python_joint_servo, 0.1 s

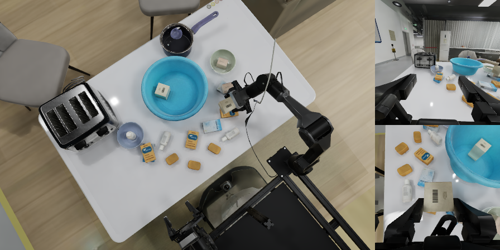R joints -2 109 -86 34 63 -92, 409 -195 133, 14 52 -84, 98 -20 4, 58. L joints -3 3 0 0 4 -4, 184 282 203, 100 -4 1, -4 -100 -1, 88. Camera 299 137 1258, 13 -10 -99, -61 -80 0
right.servo_j([-0.034, 1.899, -1.503, 0.601, 1.097, -1.598])
right.gripper.move(0.058)
left.servo_j([-0.052, 0.056, 0.001, 0.007, 0.070, -0.076])
left.gripper.move(0.088)

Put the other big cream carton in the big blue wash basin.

right.servo_j([-0.034, 1.897, -1.521, 0.587, 1.107, -1.574])
right.gripper.move(0.052)
